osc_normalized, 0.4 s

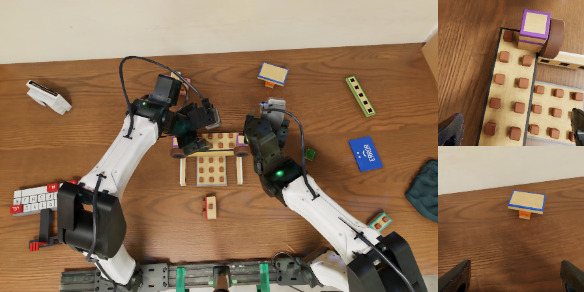R 399 -136 206, 89 -13 -43, -17 -99 -4, 64. L 374 28 153, 10 -60 -79, -98 -19 1, 81. Camera 48 -5 911, 35 0 -94, -4 -100 -1

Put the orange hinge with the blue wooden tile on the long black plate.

[0.213, -0.150, -0.089, -0.019, 0.023, -0.024, -0.20, -0.112, 0.159, 0.117, 0.093, 0.035, 0.168, -0.75]
